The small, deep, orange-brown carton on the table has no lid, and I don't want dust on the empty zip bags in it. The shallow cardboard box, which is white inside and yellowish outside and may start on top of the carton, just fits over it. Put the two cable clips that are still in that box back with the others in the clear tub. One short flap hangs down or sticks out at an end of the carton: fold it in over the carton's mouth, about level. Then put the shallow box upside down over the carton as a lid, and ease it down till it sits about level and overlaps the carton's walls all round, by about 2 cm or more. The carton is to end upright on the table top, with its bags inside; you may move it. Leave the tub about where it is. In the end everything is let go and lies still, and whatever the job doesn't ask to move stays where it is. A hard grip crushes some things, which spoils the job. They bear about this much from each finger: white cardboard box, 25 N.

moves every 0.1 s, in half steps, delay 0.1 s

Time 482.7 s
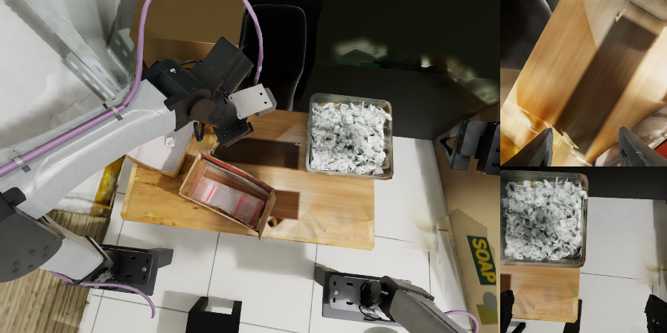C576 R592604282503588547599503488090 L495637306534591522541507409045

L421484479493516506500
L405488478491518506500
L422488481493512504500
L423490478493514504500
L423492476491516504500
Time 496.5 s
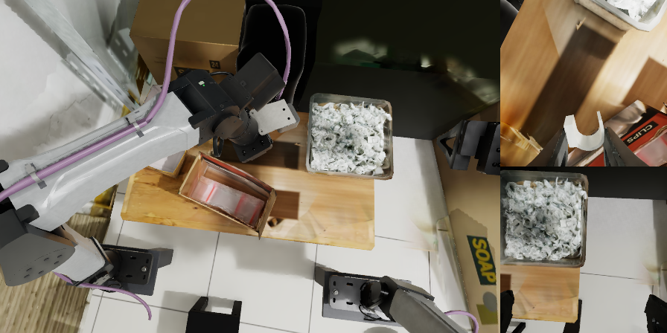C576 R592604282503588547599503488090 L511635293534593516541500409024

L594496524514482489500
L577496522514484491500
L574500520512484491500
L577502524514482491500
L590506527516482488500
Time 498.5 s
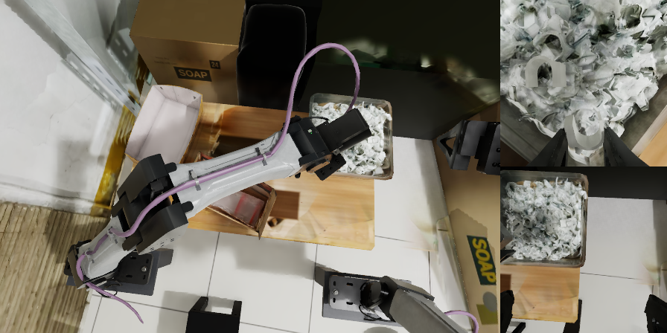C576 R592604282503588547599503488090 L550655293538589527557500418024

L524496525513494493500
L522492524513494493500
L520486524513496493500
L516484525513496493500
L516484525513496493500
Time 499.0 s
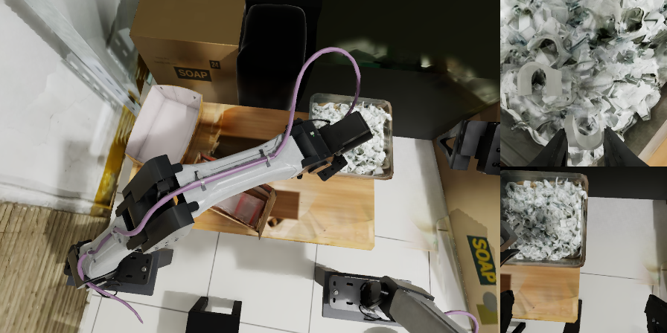C576 R592604282503588547599503488090 L551656293538588527558500419024

L516486525513496493500
L516486525511496493500
L514486526511496495500
L513486524511496495500
L512488524511496495500
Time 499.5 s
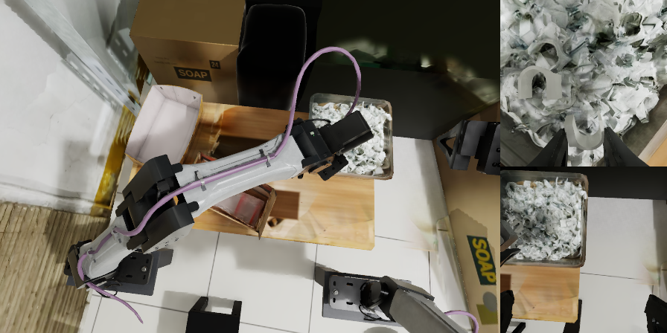C576 R592604282503588547599503488090 L552656293539588528558500419024

L509490523511496495500
L509492523511496495500
L509490523511496495500
L509492523512496497500
L509492523512496497500
L509492523510496498500
L509492521510496498500
L509490521509496496500
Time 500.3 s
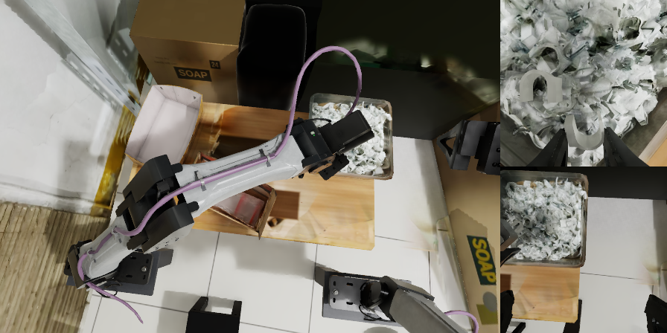C576 R592604282503588547599503488090 L552655294539588528558500419024

L509492521510496498500
L509492521510496498500
L509492521510496498500
L509492521510496498500
L509492521509496496500
L506492519509496496500
L505494513507496496500
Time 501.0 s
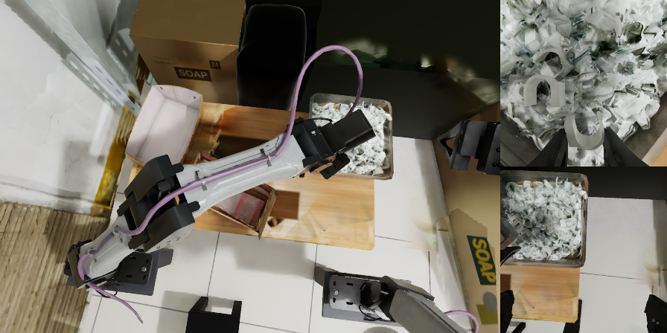C576 R592604282503588547599503488090 L553655295539587530559501419024

L505494511505498497500
L504496509
L504496509
L504496509
L504496509504498499514
L502496510504498499514
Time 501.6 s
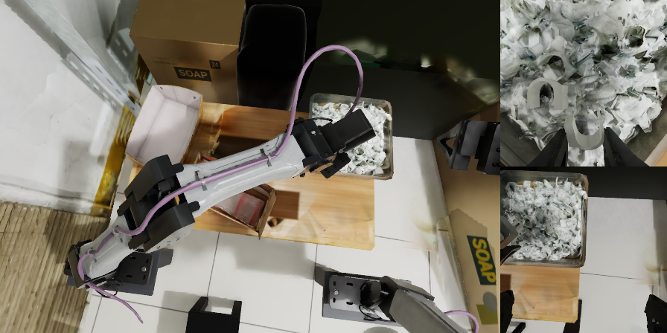C576 R592604282503588547599503488090 L553655295539587531559502419029

L504496509503498497509
L502498508
L502498508
L502498508
L489472498506502499500
L475446491510504498500
L473440488510506498500
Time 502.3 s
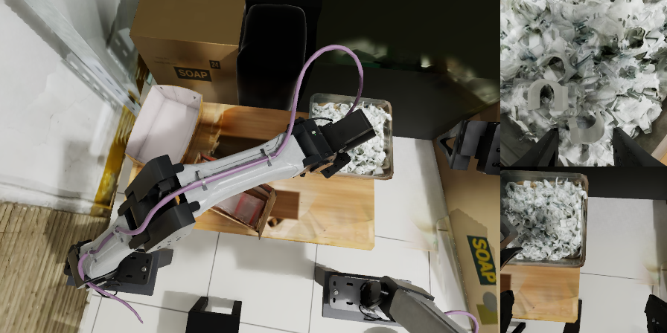C576 R592604282503588547599503488090 L551656295537588530559503419037

L468406485519516494540
L470380484528526490540
L473392488529526492533
L471394488533530491513
L464404485535532492507
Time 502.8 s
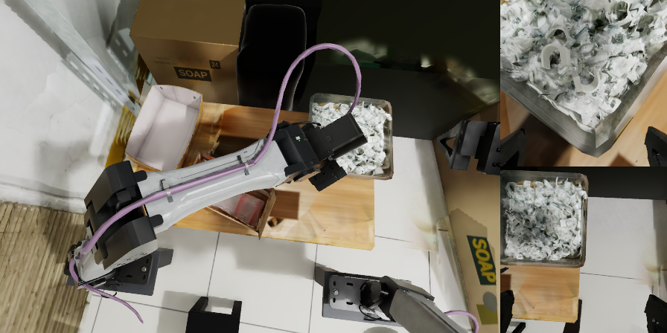C576 R592604282503588547599503488090 L544644290542585533549510413089

L462426486532528495500
L460418484533530493500
L460412484537534490500
L462424486531528491500
R472510502498490498460 L464424487531528491500
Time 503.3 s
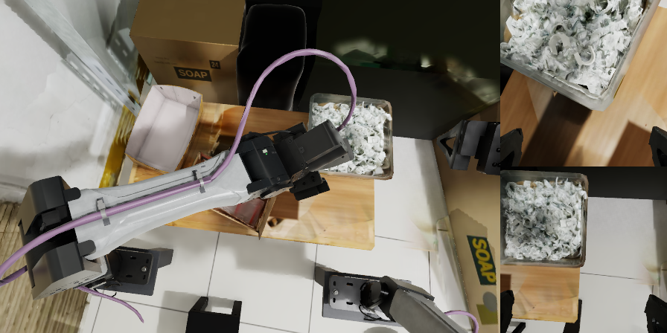C576 R592604282503588547599503488090 L533637283546581537532523408089

R444518504498482498460 L464430487532528489500
R419528506495476497465 L453438482531530493500
R445518502498484498484 L469446489525522492500
R449514501501488496492 L471442490526524490500
R446516504501486496500 L464448485528526490500
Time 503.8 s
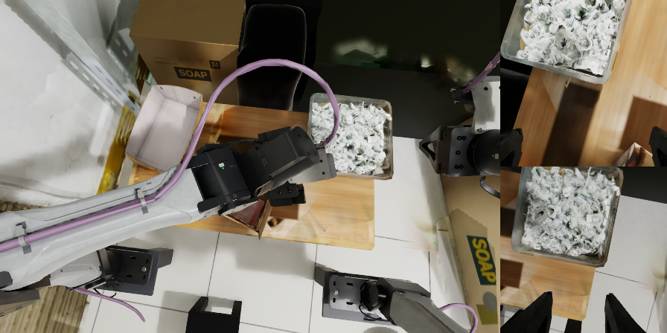C576 R580608283497590544600502502035 L525630280553575539519534408089

R425524504499480496500 L448454479529528493500
R449516503502486498500 L466452487523522491500
R454516504502488498500 L471448488524522488500
R446520506501486496500 L464456485525526490500
R426524508499480496500 L446464477527528494500
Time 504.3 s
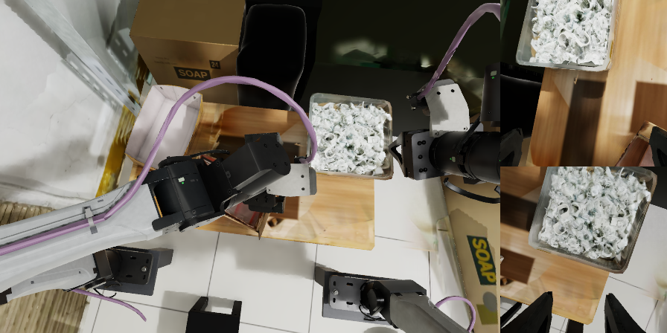C576 R567612284492591542598501517035 L515627276558571540506545411089

R448520507499486496500 L464462484523524491500
R451524511497488497500 L464460485522524489500
R445528510497486497500 L460466486525526490500
R426534510497480495500 L444474480525528492500
R446528508497486497500 L460472486521522491500
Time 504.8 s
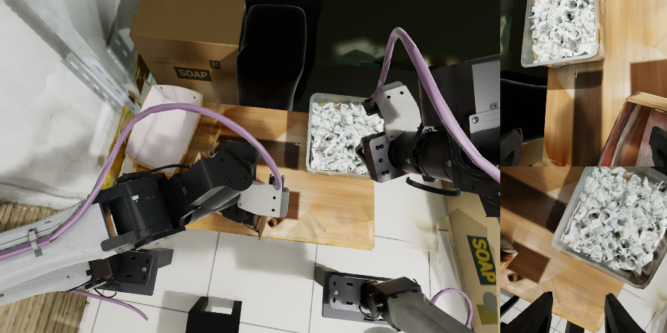C576 R552616285486591538594500533035 L504625271564567538492555417089

R449528509497488497500 L464470487523524491500
R443528511497486497500 L460478484523526493500
R426534510497480495500 L444486478525528494500
R445526510497484497500 L460482484521522493500
R445522512500486498500 L462482484521524493500
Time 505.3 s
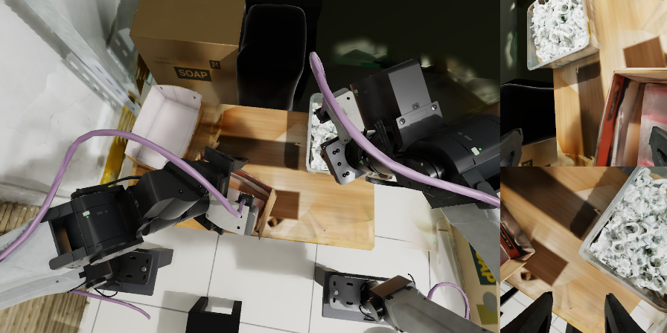C576 R538622286483593532588500547035 L494623267570561536482565426089

R439518513502484498500 L457492481521526495500
R423522515500478498500 L441502474524530497500
R439514513502484498500 L458494479520524496500
R440512515502484500500 L460498478520526496500
R434512515502480500500 L458508477522528497500
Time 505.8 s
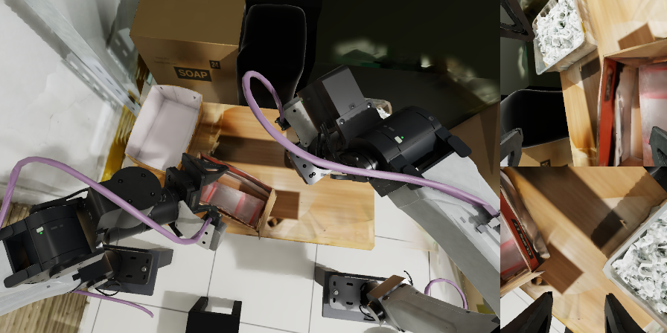C576 R528627287481594528583500556035 L485623265575557534474572436089

R418518516502474500500 L442518472524530499500
R438516514502480500500 L459506474518524498500
R439518512500480500500 L465510473518528498500
R433514511500478500500 L461520472520530500500
R413520513500472500500 L448536469523532501500
